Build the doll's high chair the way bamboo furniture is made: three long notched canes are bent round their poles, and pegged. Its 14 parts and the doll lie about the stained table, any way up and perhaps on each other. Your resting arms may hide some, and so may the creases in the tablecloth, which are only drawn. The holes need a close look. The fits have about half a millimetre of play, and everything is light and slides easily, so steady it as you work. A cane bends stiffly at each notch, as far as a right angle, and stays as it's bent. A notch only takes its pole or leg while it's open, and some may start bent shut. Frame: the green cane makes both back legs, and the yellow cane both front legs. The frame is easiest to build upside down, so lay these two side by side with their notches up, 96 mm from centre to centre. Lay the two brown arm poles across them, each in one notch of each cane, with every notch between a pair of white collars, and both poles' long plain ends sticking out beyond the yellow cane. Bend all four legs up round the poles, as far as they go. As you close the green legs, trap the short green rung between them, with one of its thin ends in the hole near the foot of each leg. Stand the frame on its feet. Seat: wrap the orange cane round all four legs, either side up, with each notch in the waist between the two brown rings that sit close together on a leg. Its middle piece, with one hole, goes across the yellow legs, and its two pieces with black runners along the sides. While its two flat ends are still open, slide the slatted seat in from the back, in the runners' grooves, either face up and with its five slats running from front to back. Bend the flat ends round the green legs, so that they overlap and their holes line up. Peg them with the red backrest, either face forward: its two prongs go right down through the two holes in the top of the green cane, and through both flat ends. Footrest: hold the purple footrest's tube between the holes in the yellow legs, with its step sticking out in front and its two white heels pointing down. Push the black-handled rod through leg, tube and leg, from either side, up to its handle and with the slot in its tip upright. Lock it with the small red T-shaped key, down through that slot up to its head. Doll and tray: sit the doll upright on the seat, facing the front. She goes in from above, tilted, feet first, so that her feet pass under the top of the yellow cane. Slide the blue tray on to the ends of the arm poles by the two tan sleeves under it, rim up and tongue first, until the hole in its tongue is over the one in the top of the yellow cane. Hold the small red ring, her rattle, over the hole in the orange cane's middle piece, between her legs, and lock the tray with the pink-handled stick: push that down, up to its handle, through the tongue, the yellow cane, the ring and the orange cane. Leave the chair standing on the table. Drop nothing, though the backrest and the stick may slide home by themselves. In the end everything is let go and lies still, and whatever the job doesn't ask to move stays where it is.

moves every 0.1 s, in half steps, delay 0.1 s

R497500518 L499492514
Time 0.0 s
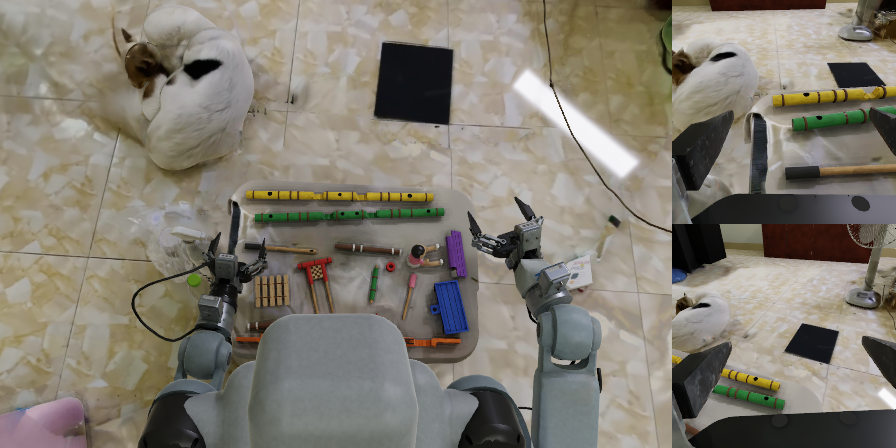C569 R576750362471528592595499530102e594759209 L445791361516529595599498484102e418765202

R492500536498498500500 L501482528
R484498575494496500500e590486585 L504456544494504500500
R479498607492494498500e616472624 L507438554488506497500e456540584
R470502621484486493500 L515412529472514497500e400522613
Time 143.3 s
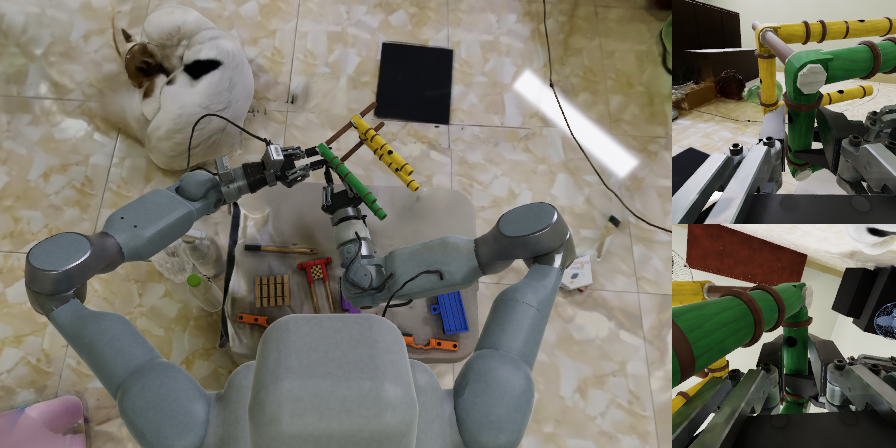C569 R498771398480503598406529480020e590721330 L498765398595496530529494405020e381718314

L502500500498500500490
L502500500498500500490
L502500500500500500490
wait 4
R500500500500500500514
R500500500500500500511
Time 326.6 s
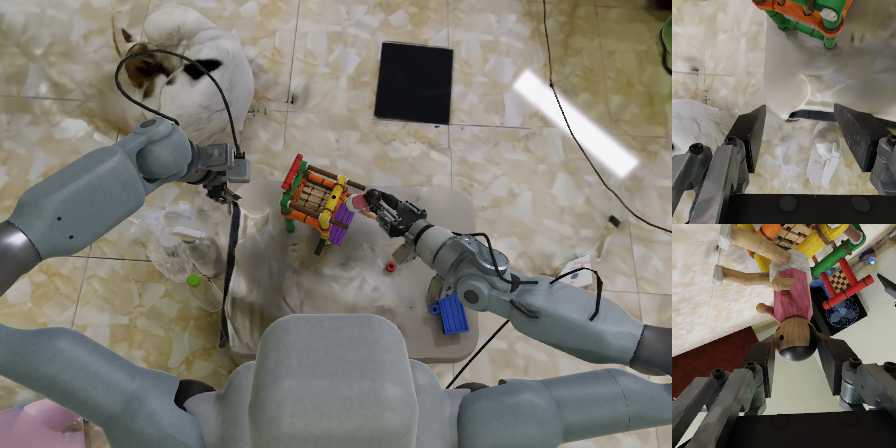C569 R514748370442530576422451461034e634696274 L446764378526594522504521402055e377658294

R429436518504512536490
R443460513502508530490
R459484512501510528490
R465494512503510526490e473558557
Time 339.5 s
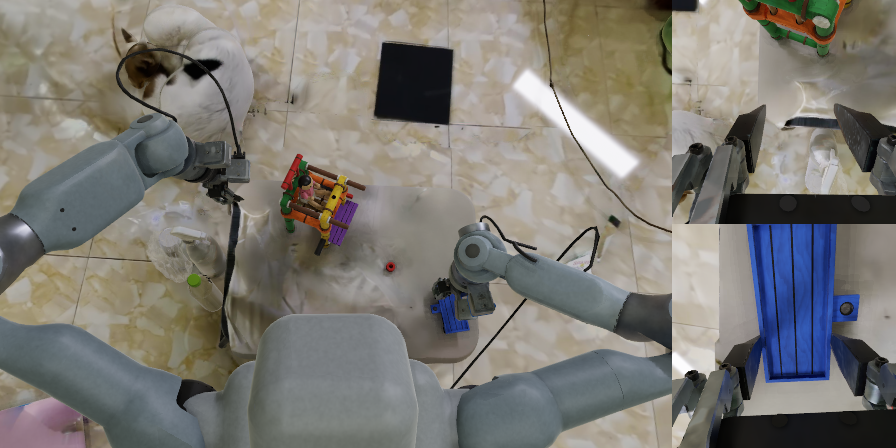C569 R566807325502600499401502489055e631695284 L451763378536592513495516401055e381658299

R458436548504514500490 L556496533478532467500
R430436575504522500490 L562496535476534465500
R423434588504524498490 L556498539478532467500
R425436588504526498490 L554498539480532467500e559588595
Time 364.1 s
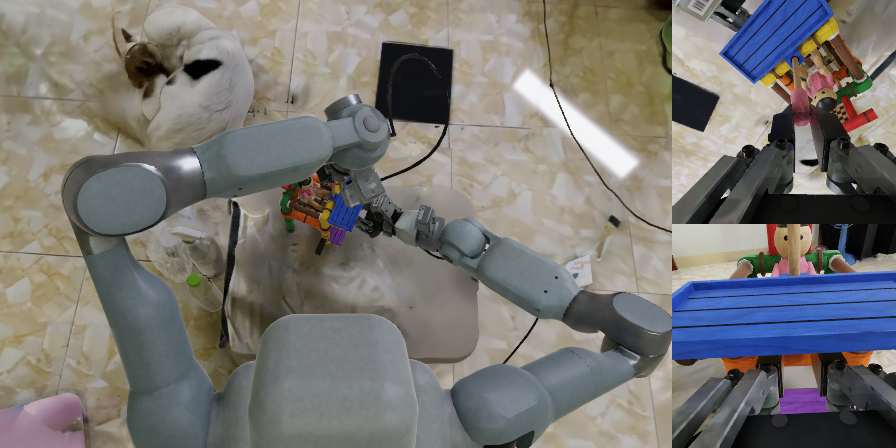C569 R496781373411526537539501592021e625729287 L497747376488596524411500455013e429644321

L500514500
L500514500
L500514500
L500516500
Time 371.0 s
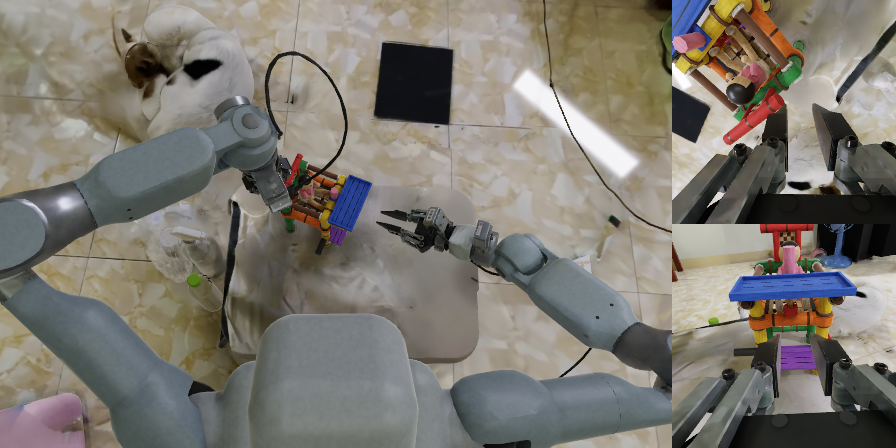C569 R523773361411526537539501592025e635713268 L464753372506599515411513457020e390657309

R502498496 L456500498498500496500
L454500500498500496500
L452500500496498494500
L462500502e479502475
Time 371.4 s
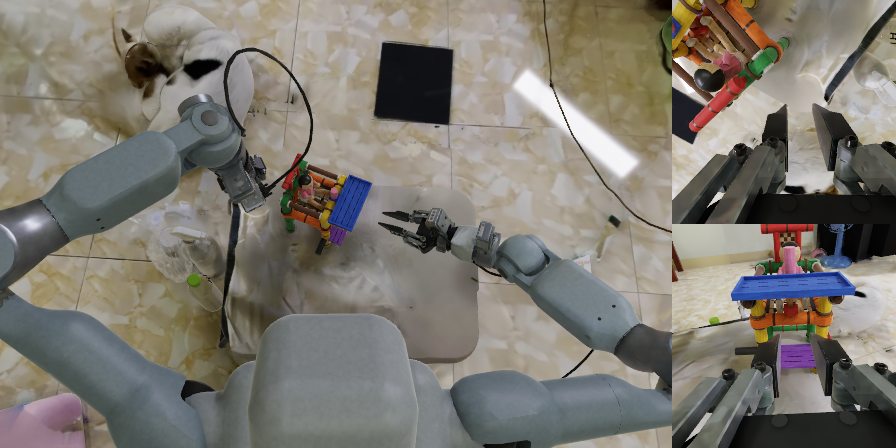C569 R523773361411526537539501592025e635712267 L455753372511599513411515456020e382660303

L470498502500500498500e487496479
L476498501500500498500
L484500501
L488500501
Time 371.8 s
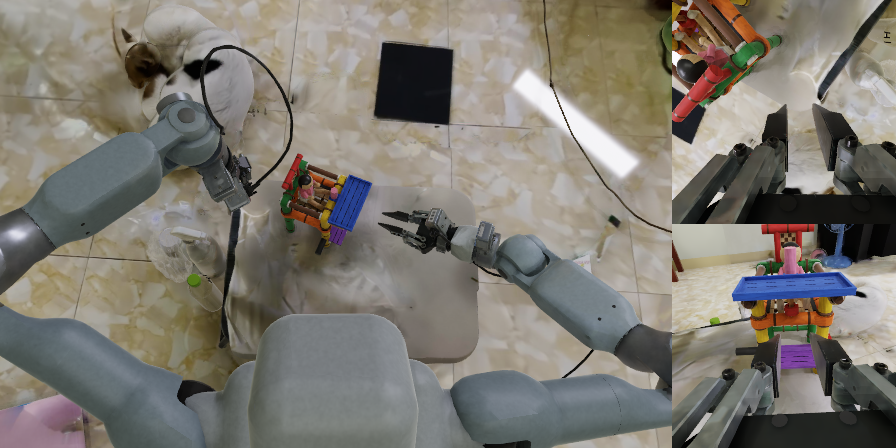C569 R523773361411526537539501592025e635712267 L450753372512598513412517456020e378661299

L486498501498500498500
L482498501
L482500501e497492488
L484500499e499490488
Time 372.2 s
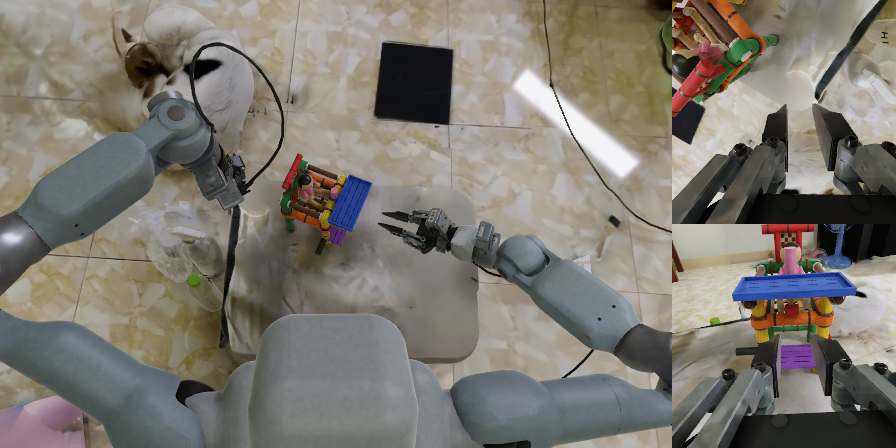C569 R523773361411525537539501592025e635712267 L448753372514598512412518456020e377662298

L488498499
L494500500
hold
hold
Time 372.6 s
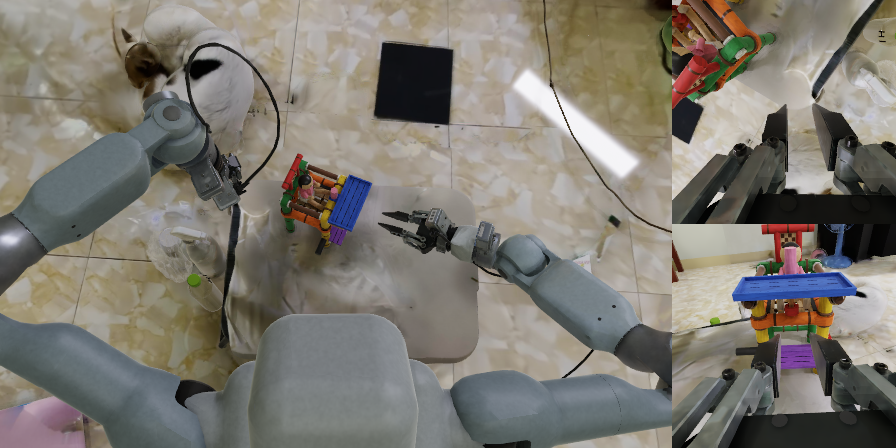C569 R523773361411525537539501592025e635712267 L447753372514598512412517456020e377661297

hold
hold
hold
hold
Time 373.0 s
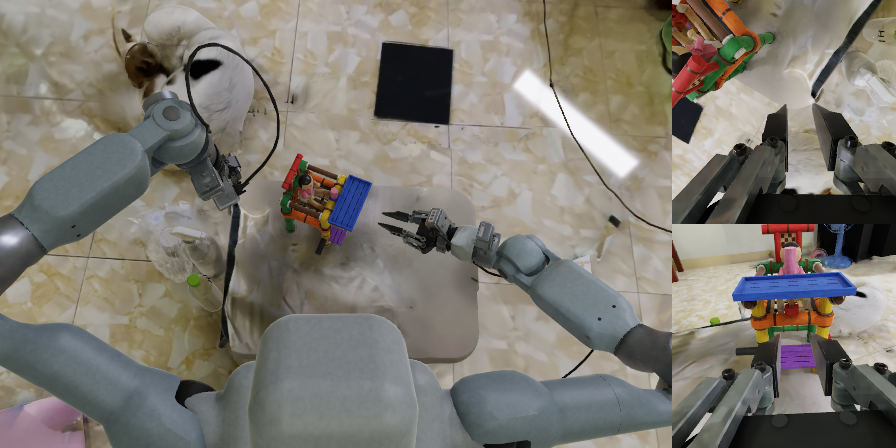C569 R523773361411525537539501592025e635712267 L446753372513598512412517456020e377661297

hold
hold
hold
hold
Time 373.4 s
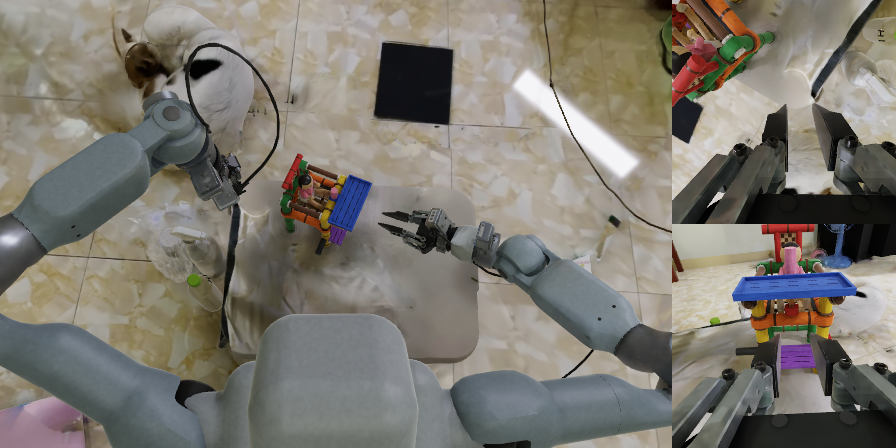C569 R523773361411525537539501592025e635712267 L446753372513598512412517456020e377661297

hold
hold
hold
hold
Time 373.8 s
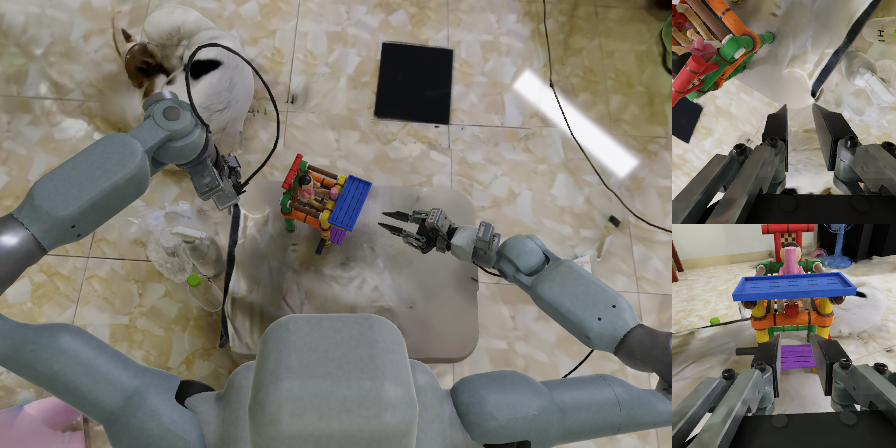C569 R523773361411525537539501592025e635712267 L446753372513598512412517456020e377661297

done
